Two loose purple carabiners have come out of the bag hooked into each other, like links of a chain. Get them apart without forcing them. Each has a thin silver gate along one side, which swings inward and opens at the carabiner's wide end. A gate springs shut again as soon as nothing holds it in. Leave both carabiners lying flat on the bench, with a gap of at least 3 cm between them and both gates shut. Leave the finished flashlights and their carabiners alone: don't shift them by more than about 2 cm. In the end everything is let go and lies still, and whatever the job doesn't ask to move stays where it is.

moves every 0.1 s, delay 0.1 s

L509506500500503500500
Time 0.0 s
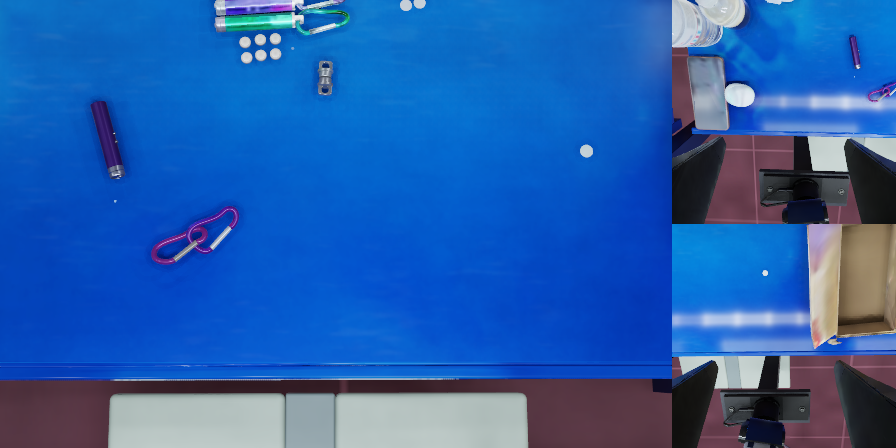C580 R569605283502588548600500497087 L431603282501586551600499500087

L519513500500506500500
L529518500501509500500
L534517498503511500500
L535516497503511500500
L535518497503512500500
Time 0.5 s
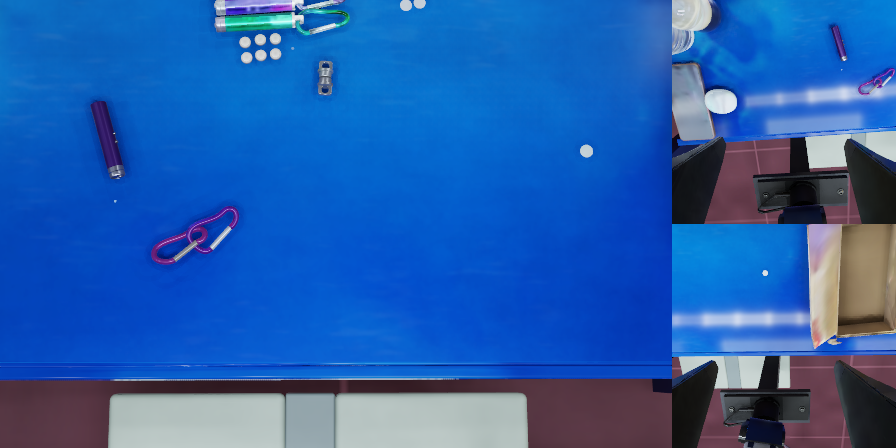C580 R569605283502588548600500497087 L442612282508588548599498487087

L534519498503512500500
L534520497502512500500
L533520498502512500500
L533521498502513500500
L532522498503513500500
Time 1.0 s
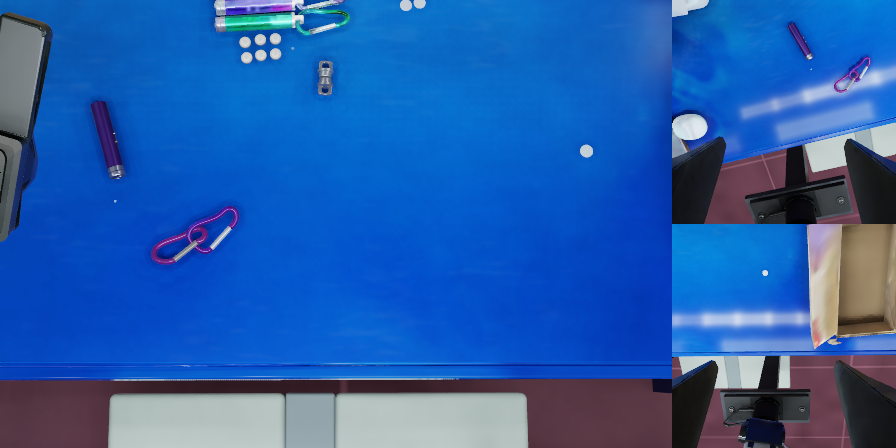C580 R569605283502588548600500497087 L455623281516588545596498470087

L532523498503514500500
L531523497502515500500
L530523497502516500500
L530525498502517500500
L530527498502519500500
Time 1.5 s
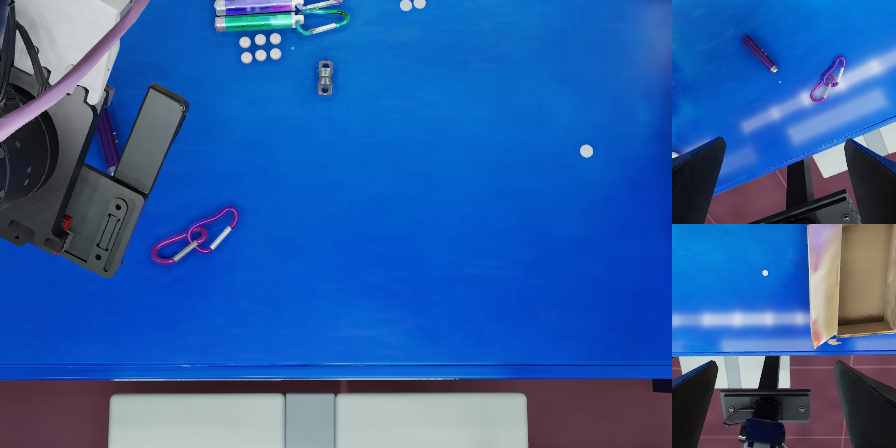C580 R569605283502588548600500497087 L468635280524588542588499453087

L528525498501518499500
L527529498500520499500
L528532498499522499500
L525528497499520499500
L524530496499522499500
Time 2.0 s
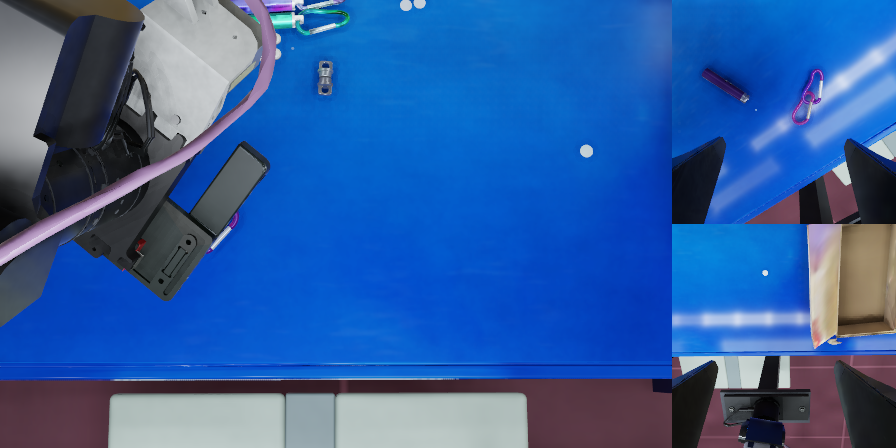C580 R569605283502588548600500497087 L478649279533588535575499434087

L524531497500523498500
L520526496500520499500
L517525495499518499500
L515522498500515498500
L514523498500514498500
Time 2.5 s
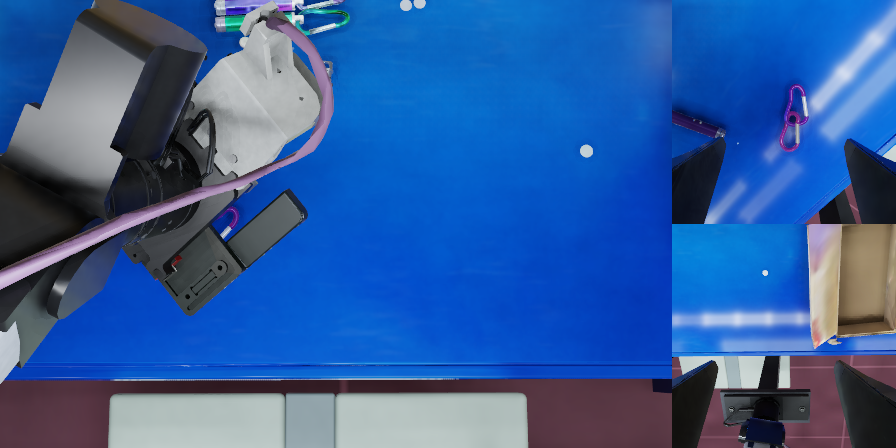C580 R569605283502588548600500497087 L483659279539588528561498421087

L512521496500512498500
L511513497500510498500
L510510498500507498500
L509509499501506498500
L508510498500505498500
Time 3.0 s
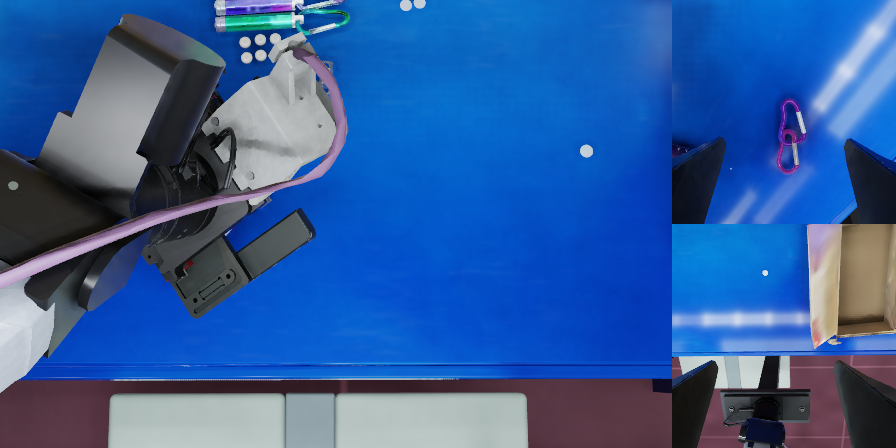C580 R569605283502588548600500497087 L485667279541588525554498416087

L507510497500504498500
L507509498500504498500
L507509498500504498500
L507509498500504498500
L507506498500504499500
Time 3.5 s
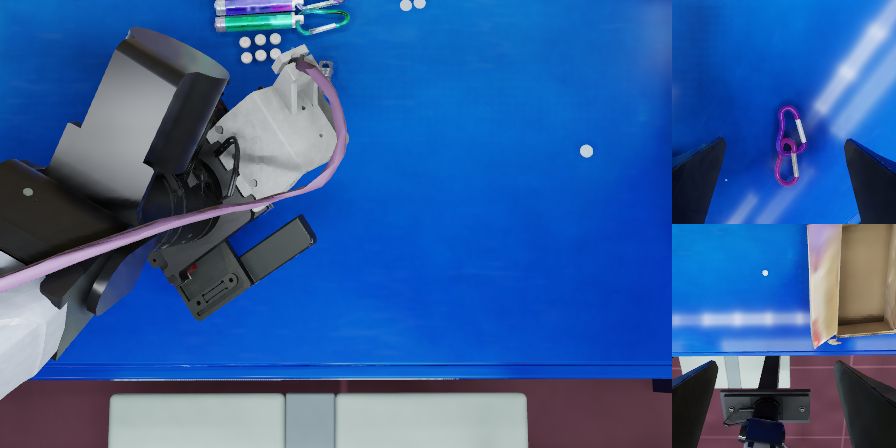C580 R569605283502588548600500497087 L485671279541588525554498416087

L507503498500504499500
L507500499500503498500
L506500500500503498500
L506500500500503498500
L506500500500503498500
L506499500500503498500
L506499500500503498500
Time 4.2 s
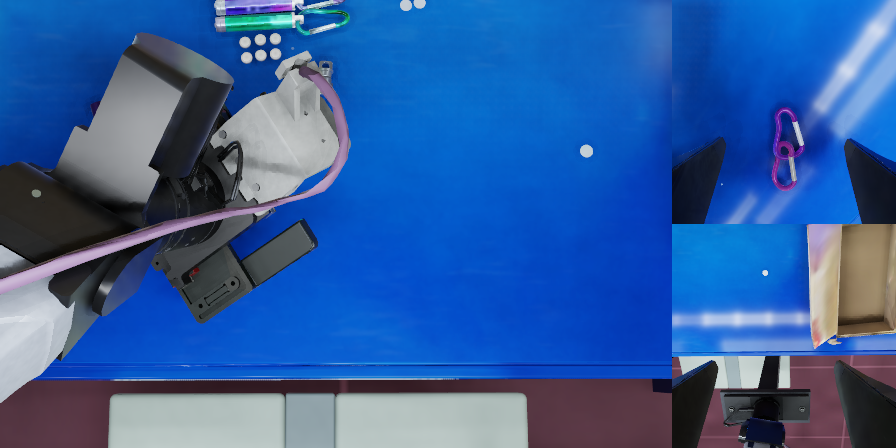C580 R569605283502588547600500497087 L485672278541588524553498415087

L506499500501503498500
L506498501501503498500
L505499501501502498500
L505499500
L505499500
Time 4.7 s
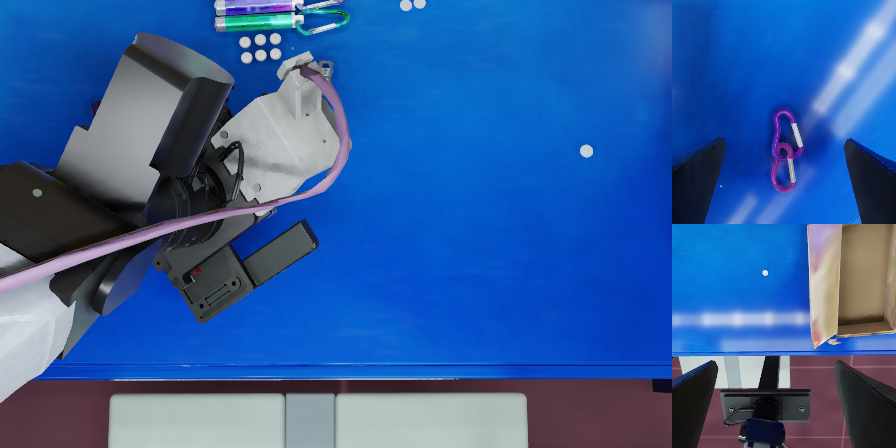C580 R569605283502588547600500497087 L486672278542588524553498415087

L504499499
L504499499
L504499499
L504499499
L505499499
L504499500
L503499500
L502499500
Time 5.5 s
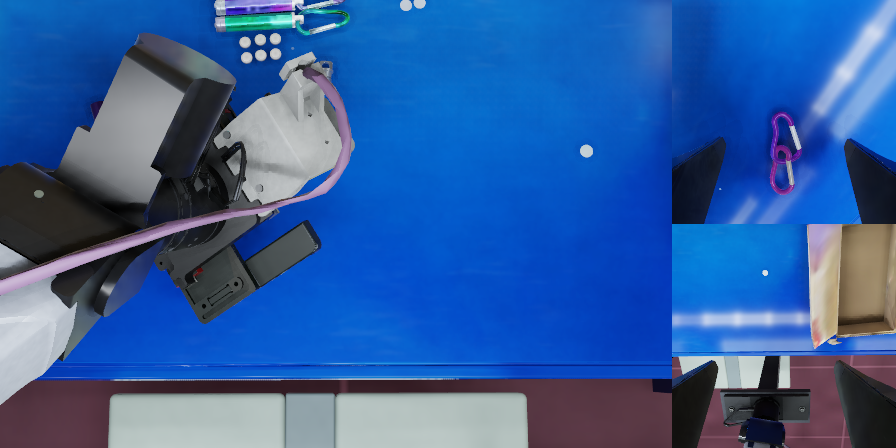C580 R569605283502588547600500497087 L486672278543587523552497415087

hold
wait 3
L501502500500501500460
L500504501500500500460
L499507500500500500464
L498509499499499501486
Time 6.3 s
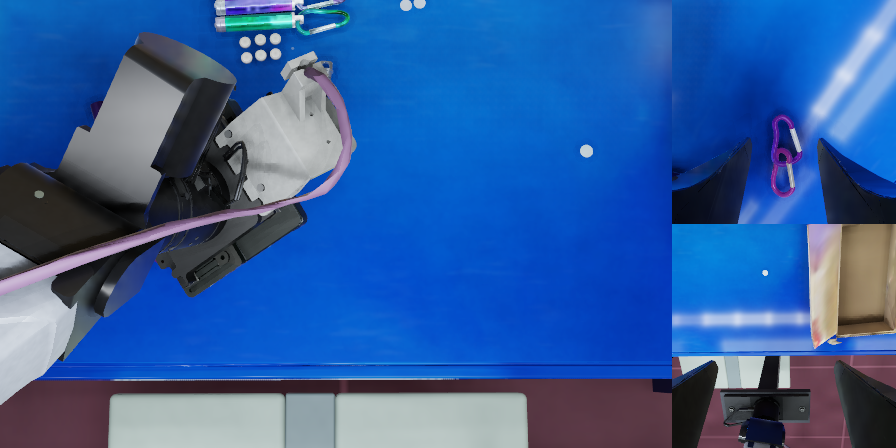C580 R569605283502588547600500497087 L487672279544587524552498415042

L497510498499499501492
L498510499
L498508499
L498505499
L498503500
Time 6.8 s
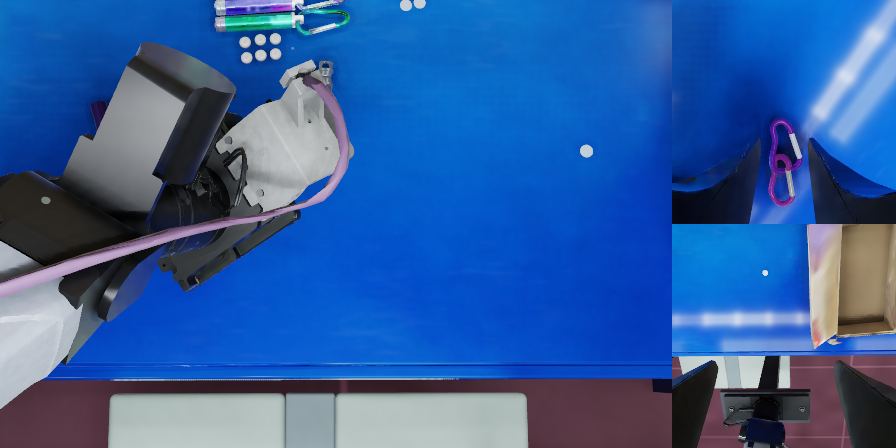C580 R569605283502588547600500497087 L487674278544587524552497415034

L498502500
L498502500
L498502500
L498502500
L498502500
L498502500
L498502500
L498501500
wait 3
L499503500
L499505500
L499505500
L498504500
L499502501
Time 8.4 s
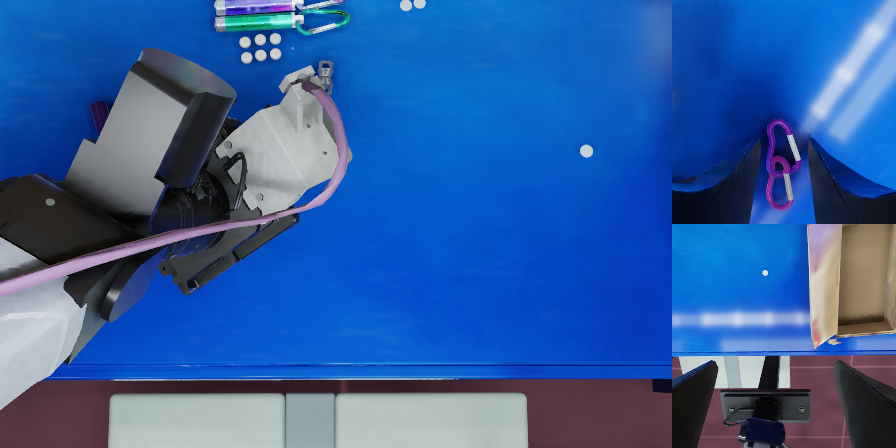C580 R569605283502588547600500497087 L486676278543587523552497415034

hold
hold
hold
hold
L498501500
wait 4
L499501500500500501494
L500501500500500500494
L500501500499500500484
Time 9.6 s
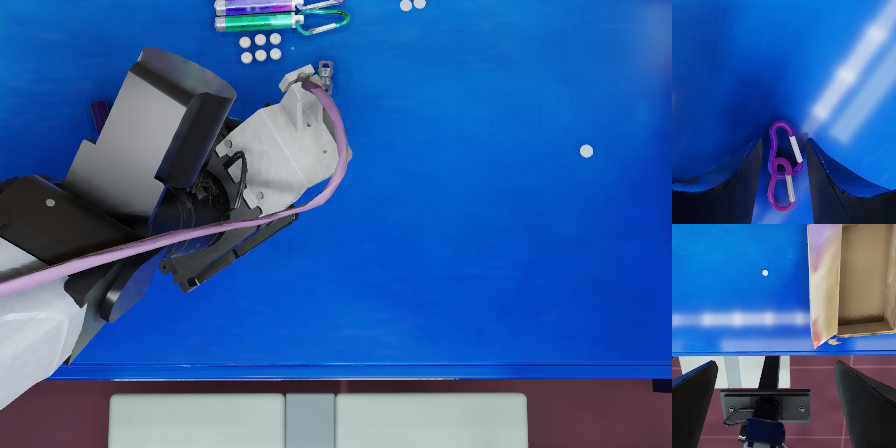C580 R569605283502588547600500497087 L486676278543587524552498415029

L500501499499500500486
L500501499499501500492
hold
hold
hold
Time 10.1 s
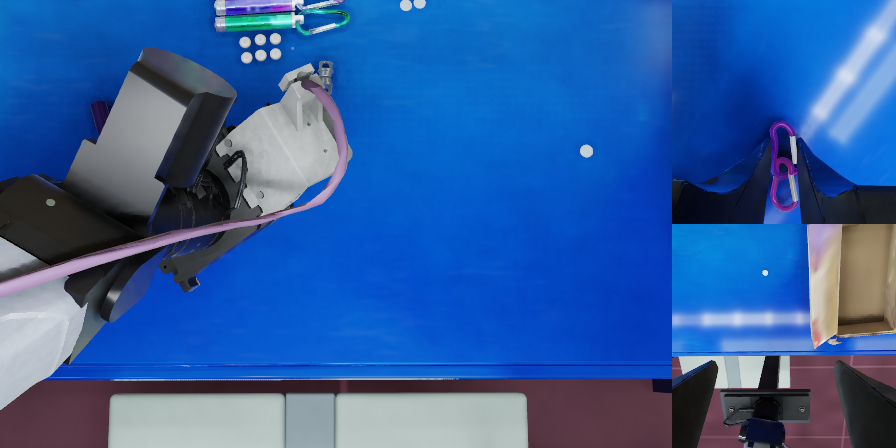C580 R569605283502588547600500497087 L487676278543587524552497415018

L506495503502501497500
L511489506504501494500
L515482509506501491500
L518476510507501488500
L513468505508501486500
L507461501508500485500
L505466500507500488500
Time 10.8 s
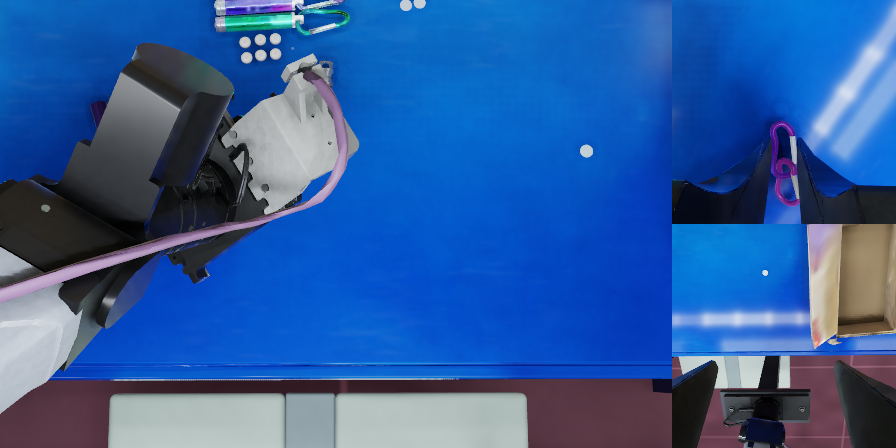C580 R569605283502588547600500497087 L490672280551581529551498414018

L504475503505500491500
L504486501503501494500
L503488502502500495500
L503487503503500496500
L503486504503500496500
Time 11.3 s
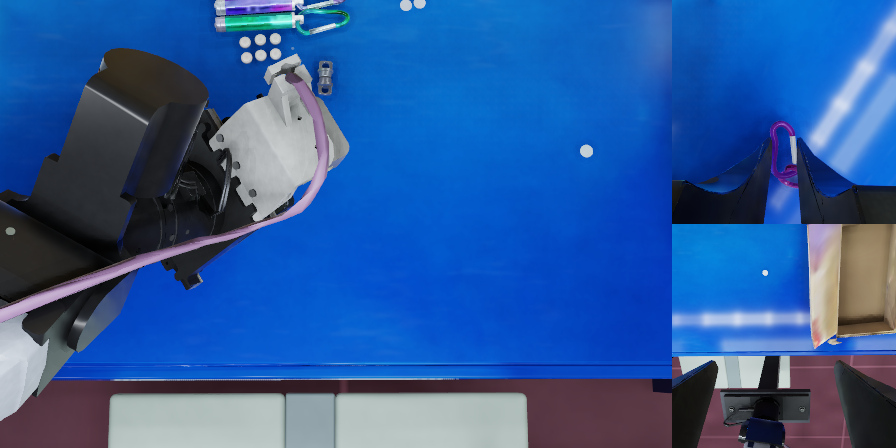C580 R569605283502588547600500497087 L490669280555578530551497414017

L502486504503500496500
L503486504503500496500
L503486504503500496500
L503486504503500496500
L503486504503499496500
L503486504503500496500
L502487504503500496500
L502488504503500496500
L502488504503499496500
L503488503503500497500
L502488503503500497500
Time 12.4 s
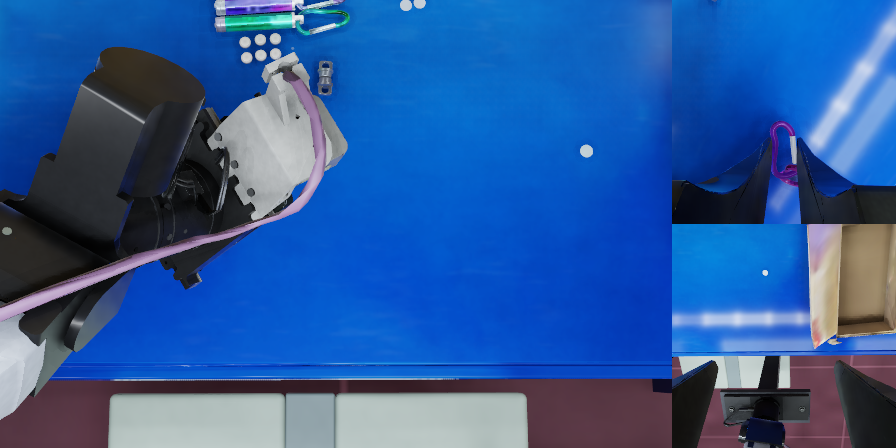C580 R569605283502588547600500497087 L490668280555578530551497414017

L502488504503500497500
L502488504503500497500
L502488503503499497500
L502488504503500497500
L502489503503500497500
L502489503503500497500
L502489503503500497500
L502489503503500497500
L502489503503499497483
L502489503503500497483
L502489503503500497487
L502489503503500497487
L502490503502499497487
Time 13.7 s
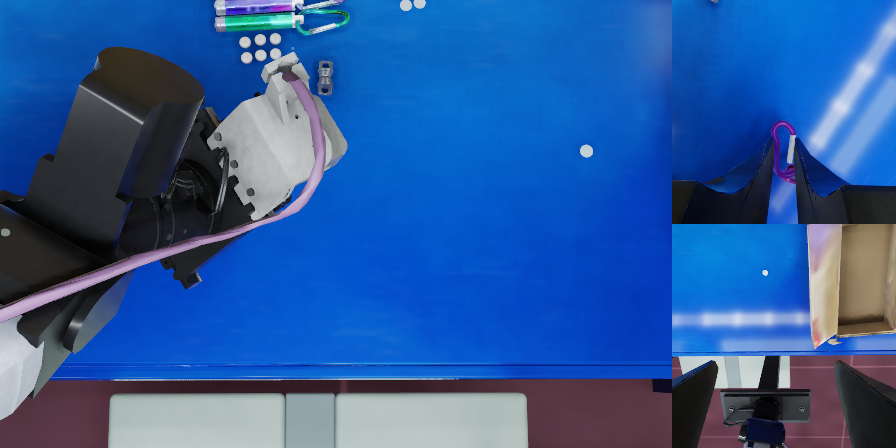C580 R569605283502588547600500497087 L490668280556577530551497414014

L503488503506499504490
L503489503508498511490
L502489504510497517490
L502486507511496520490
L501483513513496522490
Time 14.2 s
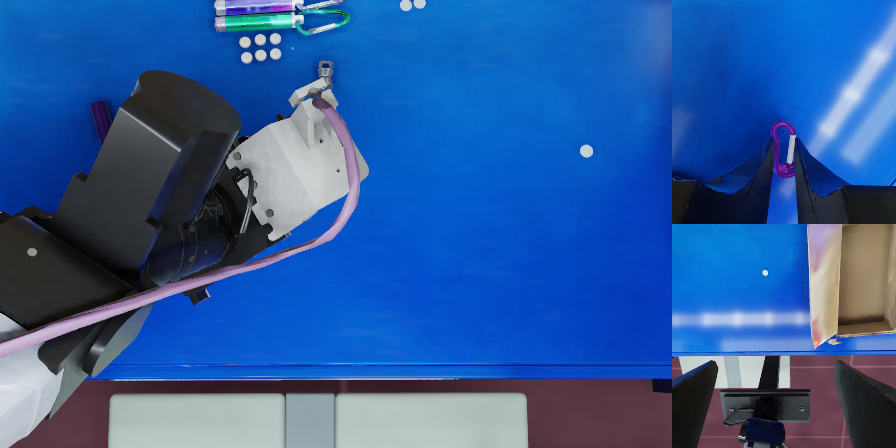C580 R569605283502588547600500497087 L491668277544583533550508414014

L501485514512496523490
L500491514510497524490
L499494513508497525490
L499494512506498524490
L500492512505500524490
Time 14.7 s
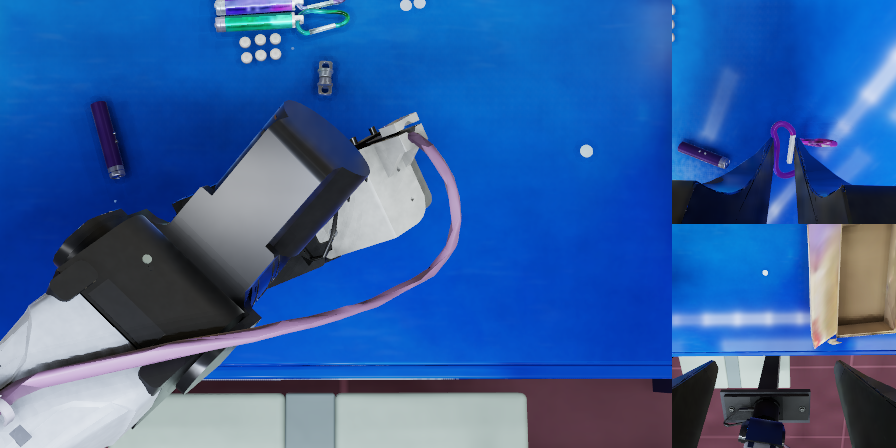C580 R569605283502588547600500497087 L490666278518591538542528414014

L502492512503500523490
L503493512501501522490
L504494512498501520490
L505494511496501519490
L506495511494500518490
